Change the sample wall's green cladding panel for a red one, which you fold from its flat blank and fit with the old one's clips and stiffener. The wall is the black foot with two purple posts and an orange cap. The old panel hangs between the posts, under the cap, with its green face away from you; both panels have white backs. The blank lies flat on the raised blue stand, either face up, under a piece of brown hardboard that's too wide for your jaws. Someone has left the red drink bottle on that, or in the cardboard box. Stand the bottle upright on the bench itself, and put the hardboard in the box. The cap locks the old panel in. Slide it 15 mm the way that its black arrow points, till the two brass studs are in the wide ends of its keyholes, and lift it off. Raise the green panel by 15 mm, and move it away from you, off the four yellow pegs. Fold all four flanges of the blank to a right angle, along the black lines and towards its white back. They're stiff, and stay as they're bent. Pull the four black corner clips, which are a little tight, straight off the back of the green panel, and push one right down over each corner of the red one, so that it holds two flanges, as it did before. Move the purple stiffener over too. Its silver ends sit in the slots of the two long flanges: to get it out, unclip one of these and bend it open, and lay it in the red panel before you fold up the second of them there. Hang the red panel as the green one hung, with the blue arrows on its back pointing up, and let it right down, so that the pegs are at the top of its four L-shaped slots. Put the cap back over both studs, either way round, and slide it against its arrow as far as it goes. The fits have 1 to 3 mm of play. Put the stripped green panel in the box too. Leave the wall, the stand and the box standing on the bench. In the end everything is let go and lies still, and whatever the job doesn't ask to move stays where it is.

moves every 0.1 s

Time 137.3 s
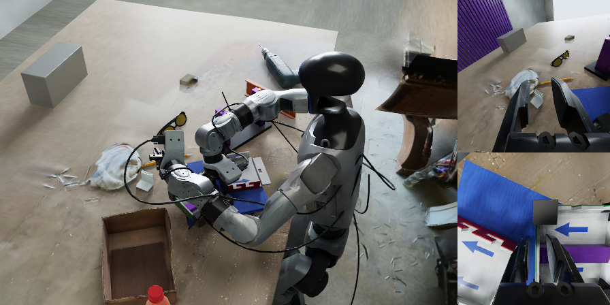C542 R495740479519594473422498437019e523691518 L452709492463522590592525532024e508708423

R499498496497501500500
R499498496
R499498496
R497487500
R495476503497502500500
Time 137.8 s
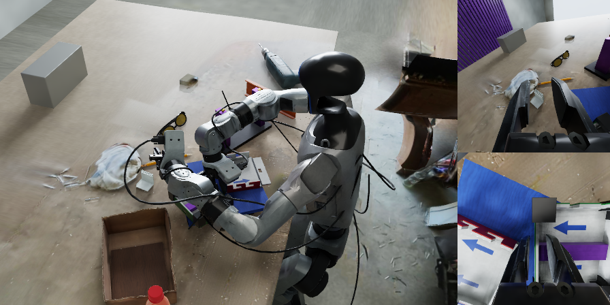C542 R494738479518595473422497437019e524690519 L452709492463522590592525532024e508708423

R492472501492506502500
R491475495487509504500
R491484488479515506489
R490491484474520507489
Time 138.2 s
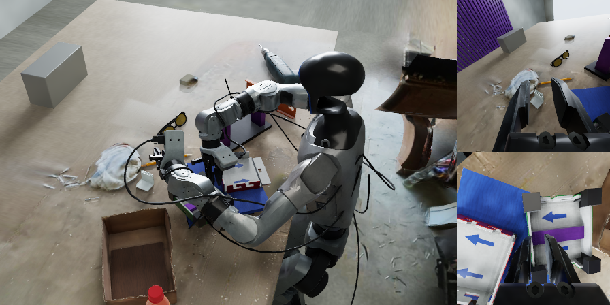C542 R490732480508591459415484449011e525689526 L452709492463522590592525532024e508708423

R490495485470523507486 L500511492497496492506
R489493486469523508492 L499523484494491485506
R488493491472521506500 L502531479492487481511
R488492492475519505500 L507534480492485481508
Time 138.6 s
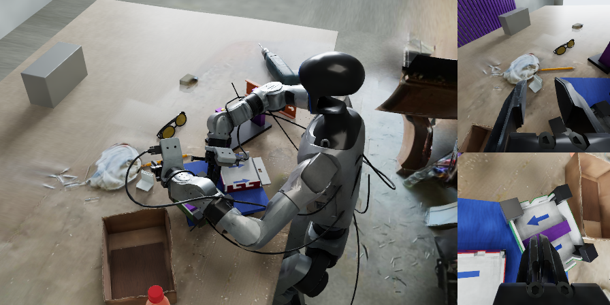C542 R487733478487574434408467480000e531696536 L452717486457536583590513541035e510708421

R488494495479515503500 L512535483493484484507
R489495497482513502500 L516535488494484486500
R491501498487509501500 L517529494495487489500
R492506498491506501500 L516523499496489491500
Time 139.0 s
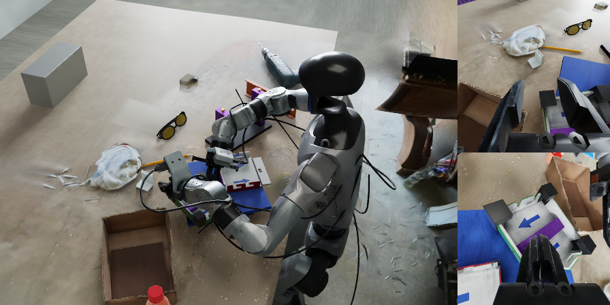C542 R485735478477562425407464498000e534702538 L457730481449550570582503557040e513711418

R494509499495504500500 L513518502498492492500
R496510499498502500500 L512516504499494493500
R498512502501502500500 L507510503499497495500
R499512502501501499500 L505505503e501507505
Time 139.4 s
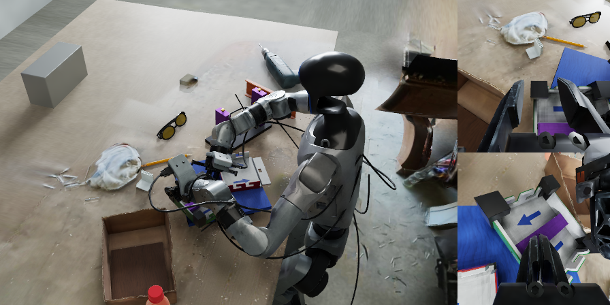C542 R484738478476562425407463499000e534704537 L460735481448555565578499563040e514713419

R500509502 L503502502e500505504
R500508502 L501500502
R501507503501502498500
R501507503501502498500
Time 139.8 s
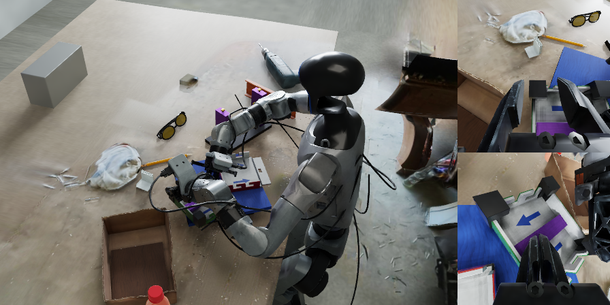C542 R484738478476561425408462499000e534704537 L460735481448555565578498563040e514714420

R501507503501502497500
R500507503500503497500
R500507503500503497500
R500507503500503497500
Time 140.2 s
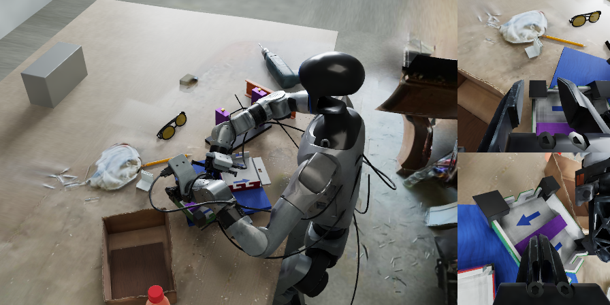C542 R484738478476561425408461499000e534704537 L460735481448555565578498563040e514715420

R501507503500502497500 L499506501501500501500
R501507503500503497500 L497512500501499501500
R500507503500503497500 L496514500501499501495
R501507503500503497500 L497513499500499500495
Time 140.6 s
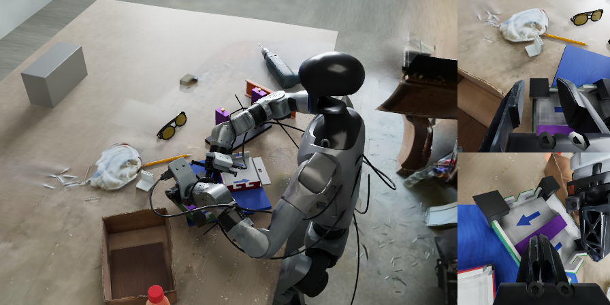C542 R484738478475561425408461499000e534704537 L460738481447554566577499563037e515716420

R501507503501502497500 L499509500
R501507503501502497500 L500505500
R501507503500502497500 L500503500
R500507503500503497500 L500502500
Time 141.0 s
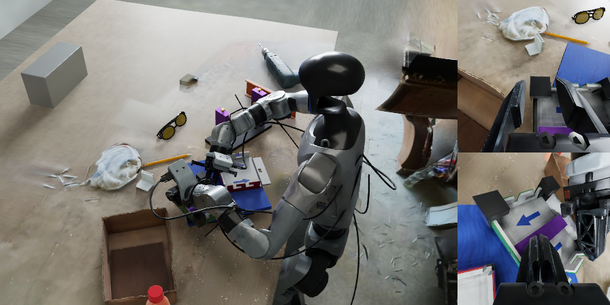C542 R484738478475561425408461499000e534704537 L459739481447554565577499563035e515717420

R500507503500503497500 L500502500500500500465
R500507503500502497500 L500502500500500500465
R501507503500502497500 L500502500500500500478
R501507502500502497500 L500502499500500499478
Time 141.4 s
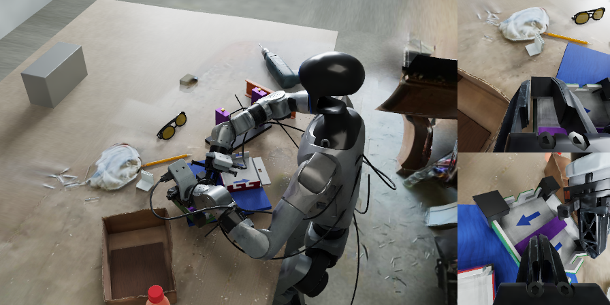C542 R484738478476561425408461499000e534704537 L459739482447554566577499563023e515717420

R501507502500503497500 L500502499500500499478
R500507503501503497500 L500502499
R501507503501503497500 L500502499
R501507503501502497500 L500497499
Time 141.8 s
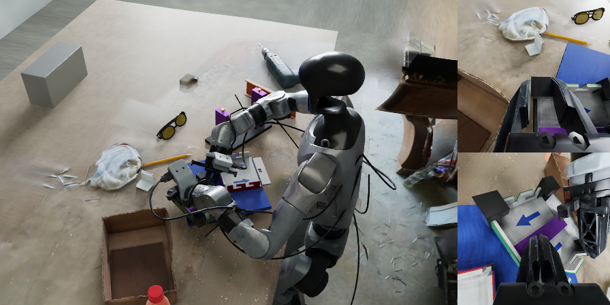C542 R484738478475561425408461499000e534704537 L459739482447554566577499563023e515717420

R501507503500502497500 L500492499
R501507503500502497500 L500486499
R501507503500502497500 L500480500
R500507504500503497500 L500476502
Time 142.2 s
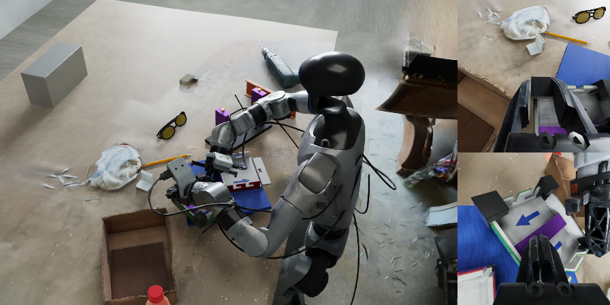C542 R484738477476561425408461498000e534704537 L459736481448556564577499564023e514715420

R500507504500503497500 L500476502
R500507504500503497500 L500484502
R500507504500503497500 L501493501
R500507504500503497500 L500496501
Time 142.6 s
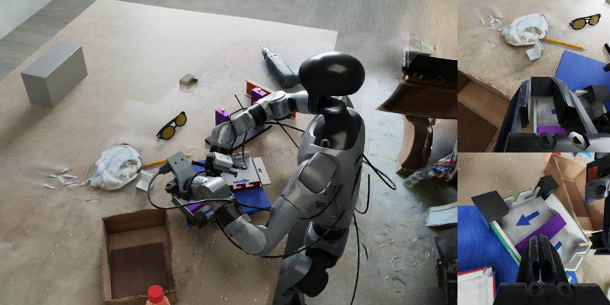C542 R484738477475561424408461499000e534704537 L459732481448555565577498563023e513714421

R501506503501502497500 L500496501
R500506503501502497500 L500496501
R500506504501502497500 L500496501
R500506503501502497500 L500496501
R500506503501502497500 L500496501
R500506503501502497500 L500497501
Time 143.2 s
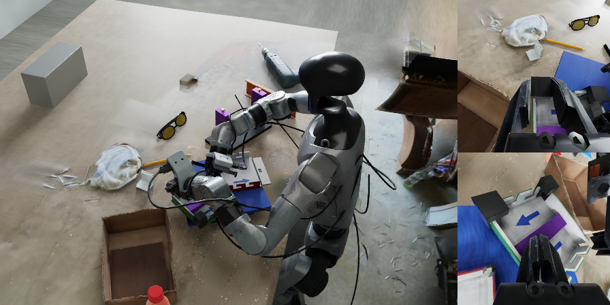C542 R484738477476561424408461499000e534704537 L459732481448555565577498563023e513713421

R501506503501502497500 L500498500
R501506503500503498500
R500506503500502498500
R500506504501503497500
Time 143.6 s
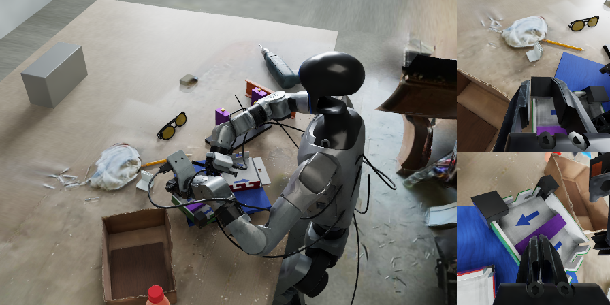C542 R484738477475561424408461499000e534704537 L459731481448554566577498563023e513713420

R500507504501502497500
R501506503501502497500
R500506504501502497500
R500495502499502498500
R500484501498502498500
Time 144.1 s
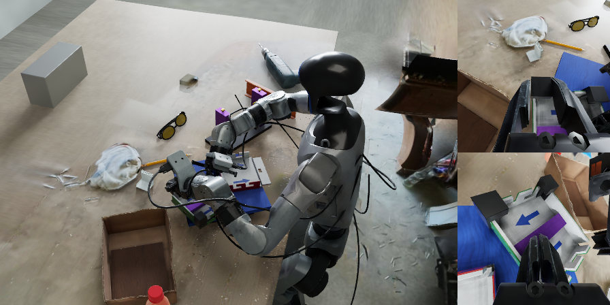C542 R484738478475562425407462499000e534704538 L459731481448554566577498563023e513713420

R503470505498503499500
R507458505497503500500
R515450508498503502500
R521450511499504502500
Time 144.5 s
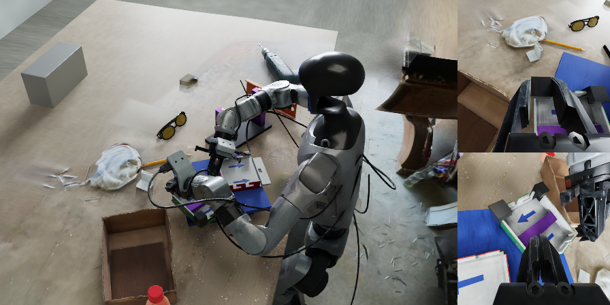C542 R487728484472564429407464503000e537698544 L459731481448554566577498563023e513713420

R524448516501506504500 L500500502
R527445512501504505500 L501499503
R527442510501504506500e517476516 L503497506500501499490
R526441510501505506500e515477511 L507496511499502499490
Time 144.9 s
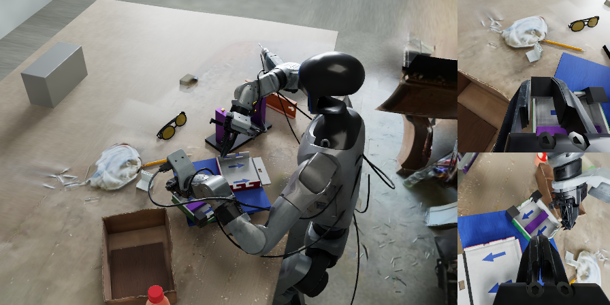C542 R495713490465566433409460508000e543689551 L460731482447555565577499563023e512713421

R523437504501505508500 L511493518499504498490
R519434503501505509500 L516492524498506497490
R505438491497503512500 L520492527497507497490
R492443483494501515500 L522494527497508497490
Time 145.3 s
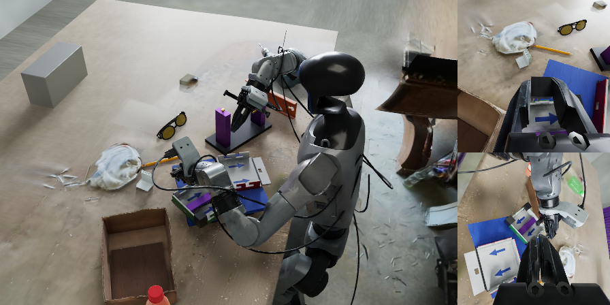C542 R501690489454562437415448510000e545678552 L464726490452556568581498559023e508713427

R474460477490498517500 L525495526497510498490
R462473478488497518500 L526496526498511499490
R457486482488496517500 L530499529499515500490
R460494487490496515500 L533503531500517501490e496497506
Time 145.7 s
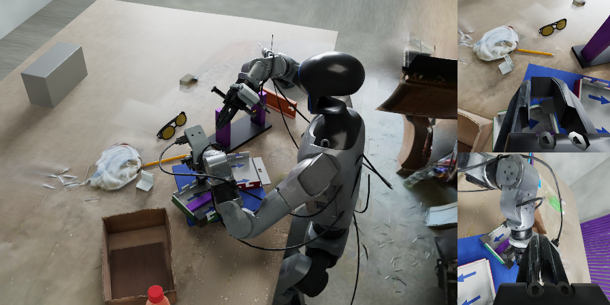C542 R491683482448546428424436513000e539681547 L473724499462557573588499547023e505713432

R463498491491497514500 L534508533500518502490e498501507
R466500492491496514500 L534511536502518502490
R472499494492497512500e490522489 L530512534502515501490
R478497496494497510500 L522511528501510501490
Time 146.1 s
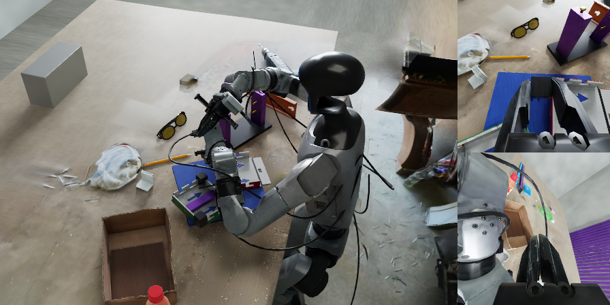C542 R480686479447533422432429516000e535689544 L484727510476555580596499529023e505714435

R487495498496499506500 L519511526500508501490
R494492501497499505500 L518511525500507500490
R499493501498500503500 L513510521500505500490
R500493500 L510508517500503500490
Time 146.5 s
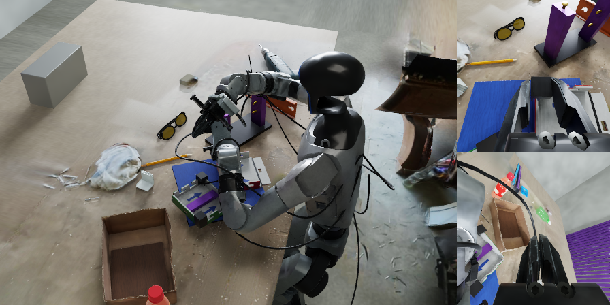C542 R478686479447531421434427516000e534691543 L490731517483555582598498522023e505716440

R500493500 L505504511
R499493500 L503502506
R499493500 L500500503
R499493500 L500500503
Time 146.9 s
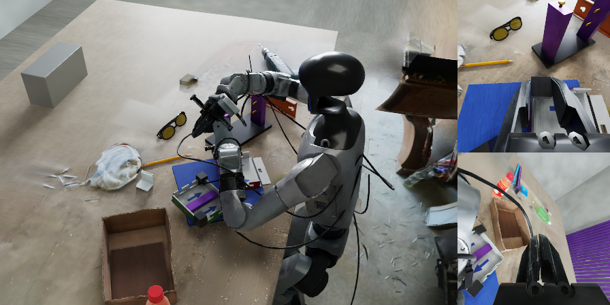C542 R478686479447530421434426516000e534691543 L491732519484555582598498521023e505717442

R499493500 L500500503
R499493500 L501500503
R500493500 L500500503
R500494500 L500500503
R500495499 L501500503
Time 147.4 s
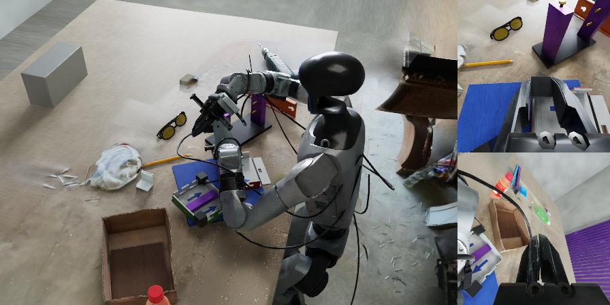C542 R478686479446530421435426517000e534691543 L491732519483555582598498521023e505717442

R500496499 L501499503
R500496499 L501499503
R500496499 L501499503
R500496499 L501499503
R500496499 L501499503
R500496499 L501499503
R500496500 L501500503
R500498500 L501500502
hold
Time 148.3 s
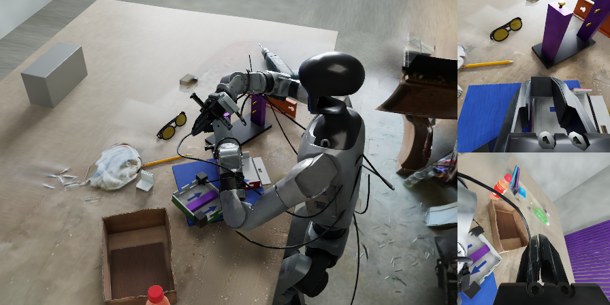C542 R478685479446529421435426517000e534691543 L491732519483555582598498521023e505717442

hold
hold
hold
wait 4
L495503501
